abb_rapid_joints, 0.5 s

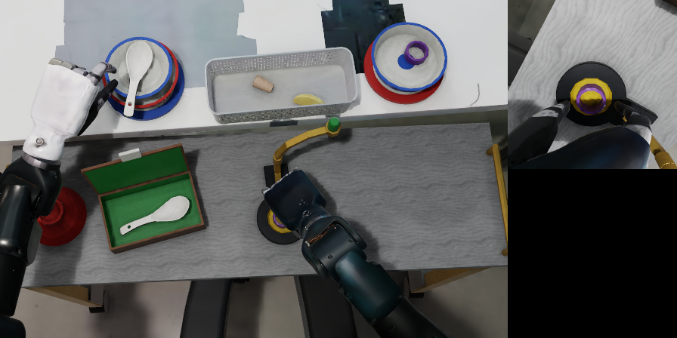R joints -26 -9 35 6 -81 1 44, 408 -42 -84, 0 -1 -100, 81 58 0, 54, tips -3 82 171, -4 155 178, -13 98 123, -34 102 116, -48 104 110. L joints -40 35 -30 38 50 -20 38, 577 225 116, 59 -42 -69, 57 -40 72, 32, tips 3 119 133, 1 178 138, 10 127 91, 27 127 89, 49 130 87. Camera 172 20 1004, 28 -1 -96, -4 -100 0
T_ROB_R: MoveAbsJ [-25.5,-8.7,34.6,6.2,-80.8,1.1,43.7], vmax, fine, tool0;
T_ROB_R: g_MoveTo 54.4;
T_ROB_R: Set_thumb [-3.1,81.7,170.5];
T_ROB_R: Set_index [-3.9,155.1,178.2];
T_ROB_R: Set_middle [-13.3,97.9,123.1];
T_ROB_R: Set_ring [-33.6,101.5,116.1];
T_ROB_R: Set_little [-48.0,103.6,109.9];
T_ROB_L: MoveAbsJ [-39.8,35.4,-30.4,37.7,49.7,-20.2,37.9], vmax, fine, tool0;
T_ROB_L: g_MoveTo 32.3;
T_ROB_L: Set_thumb [2.6,119.2,133.1];
T_ROB_L: Set_index [0.8,178.3,137.9];
T_ROB_L: Set_middle [9.7,127.0,90.7];
T_ROB_L: Set_ring [27.3,127.2,89.2];
T_ROB_L: Set_little [48.8,130.0,87.0];

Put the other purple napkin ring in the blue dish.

T_ROB_R: MoveAbsJ [-24.9,-8.4,34.7,8.8,-80.8,0.8,40.7], vmax, fine, tool0;
T_ROB_R: g_MoveTo 41.9;
T_ROB_R: Set_thumb [-3.1,83.2,170.3];
T_ROB_R: Set_index [-3.9,152.5,178.2];
T_ROB_L: g_MoveTo 31.9;
T_ROB_L: Set_thumb [2.6,119.4,133.0];
T_ROB_L: Set_index [0.8,178.0,137.9];
